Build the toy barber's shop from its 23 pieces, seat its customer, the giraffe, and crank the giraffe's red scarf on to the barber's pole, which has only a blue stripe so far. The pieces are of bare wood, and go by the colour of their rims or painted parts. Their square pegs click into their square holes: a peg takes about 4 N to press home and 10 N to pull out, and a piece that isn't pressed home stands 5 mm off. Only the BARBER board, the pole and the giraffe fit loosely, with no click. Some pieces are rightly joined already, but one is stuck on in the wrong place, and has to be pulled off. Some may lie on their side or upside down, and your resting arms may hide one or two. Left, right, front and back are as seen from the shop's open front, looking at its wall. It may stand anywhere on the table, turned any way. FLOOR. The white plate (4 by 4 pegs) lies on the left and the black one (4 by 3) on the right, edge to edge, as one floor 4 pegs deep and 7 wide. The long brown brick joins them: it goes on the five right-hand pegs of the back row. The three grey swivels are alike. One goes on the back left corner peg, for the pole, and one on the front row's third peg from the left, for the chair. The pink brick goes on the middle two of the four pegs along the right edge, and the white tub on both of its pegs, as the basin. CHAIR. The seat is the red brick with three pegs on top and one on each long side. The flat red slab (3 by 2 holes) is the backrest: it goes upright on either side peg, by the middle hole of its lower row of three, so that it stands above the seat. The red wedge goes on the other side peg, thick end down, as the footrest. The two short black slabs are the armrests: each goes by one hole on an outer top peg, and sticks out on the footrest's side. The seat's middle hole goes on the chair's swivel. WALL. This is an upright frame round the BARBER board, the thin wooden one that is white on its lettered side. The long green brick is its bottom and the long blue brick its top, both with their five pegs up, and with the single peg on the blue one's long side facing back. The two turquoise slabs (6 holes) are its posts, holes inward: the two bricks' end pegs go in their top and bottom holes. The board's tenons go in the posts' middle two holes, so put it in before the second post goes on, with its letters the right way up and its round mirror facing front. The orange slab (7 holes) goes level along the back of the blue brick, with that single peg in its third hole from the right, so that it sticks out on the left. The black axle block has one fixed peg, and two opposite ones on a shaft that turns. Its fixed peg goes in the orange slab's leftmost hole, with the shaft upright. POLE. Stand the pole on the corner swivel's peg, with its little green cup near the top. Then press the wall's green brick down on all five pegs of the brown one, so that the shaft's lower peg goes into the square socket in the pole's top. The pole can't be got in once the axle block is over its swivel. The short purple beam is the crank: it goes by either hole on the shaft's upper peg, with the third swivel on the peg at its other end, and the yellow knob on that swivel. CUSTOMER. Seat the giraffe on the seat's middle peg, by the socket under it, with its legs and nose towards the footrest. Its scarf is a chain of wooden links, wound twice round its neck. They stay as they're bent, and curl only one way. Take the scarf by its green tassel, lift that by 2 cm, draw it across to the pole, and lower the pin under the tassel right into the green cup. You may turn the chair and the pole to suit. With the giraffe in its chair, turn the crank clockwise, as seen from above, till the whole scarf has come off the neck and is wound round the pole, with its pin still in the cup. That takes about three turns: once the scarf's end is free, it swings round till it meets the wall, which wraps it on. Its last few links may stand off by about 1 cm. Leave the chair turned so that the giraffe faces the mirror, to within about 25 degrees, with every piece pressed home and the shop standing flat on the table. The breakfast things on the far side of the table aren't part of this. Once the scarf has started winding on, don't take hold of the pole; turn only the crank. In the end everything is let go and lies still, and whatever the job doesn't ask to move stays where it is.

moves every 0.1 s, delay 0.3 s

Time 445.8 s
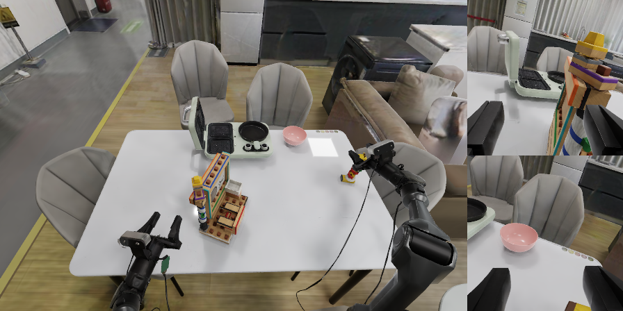C547 R628656406475525594592477531054 L456662336525494597594478475060

R533515503505500514500
R524504504506501513500
R524504502506501513500
R526505500507501513500
